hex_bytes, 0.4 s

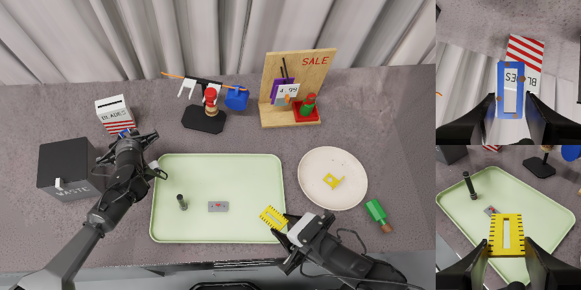R 129 679 149, -59 57 58, 70 1 71, 37. L -255 692 388, -29 52 80, -89 16 -42, 32. Camera 848, -2 89 46, 100 2 0

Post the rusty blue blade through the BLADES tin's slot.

800800800800800800B977518CA86F83A736916C95
